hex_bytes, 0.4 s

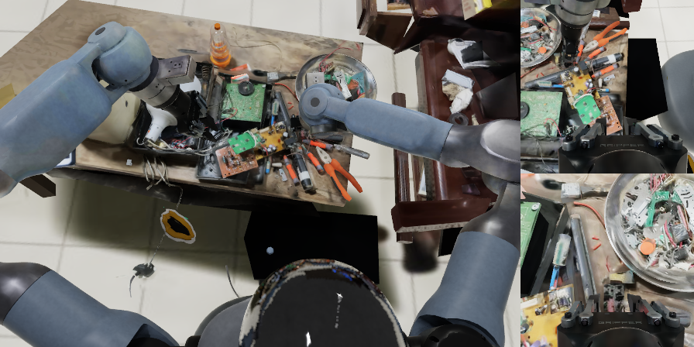R 120 1036 537, -3 95 31, 100 1 6, 39. L -101 834 419, 43 90 -3, -7 0 -100, 25. Camera 1061, 0 93 36, 100 0 0

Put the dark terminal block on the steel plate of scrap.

7EC8078318008008009FF800800800800800800C24
